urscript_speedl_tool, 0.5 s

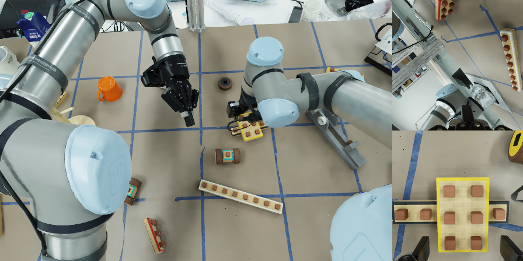R 131 748 392, 0 100 0, -97 0 -25, 81. L -46 577 291, 27 35 -89, 56 70 45, 0. Camera 802, -5 91 42, 100 5 0

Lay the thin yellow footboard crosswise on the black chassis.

speedl(in_tool([-0.001, -0.001, 0.018, 0.00, 0.00, 0.00]), a=5) # right
rq_move(19) # right
speedl(in_tool([0.000, 0.000, 0.000, 0.00, 0.00, 0.00]), a=5) # left
rq_move(254) # left
